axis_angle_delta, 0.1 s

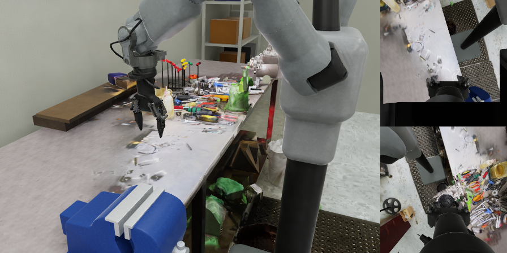R 173 -501 448, 0 1 -100, 96 -26 0, 71. L 433 259 215, -2 -6 -100, -96 28 1, 85. Camera -16 1006 611, 36 -84 -40, -92 -39 0

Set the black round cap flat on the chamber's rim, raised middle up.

right position: 0.0 0.0 0.0; rotation: -0.62 -0.68 0.39 0.2; gripper: 5.8
left position: 0.0 0.0 0.0; rotation: -0.64 0.55 0.53 0.1; gripper: 8.6
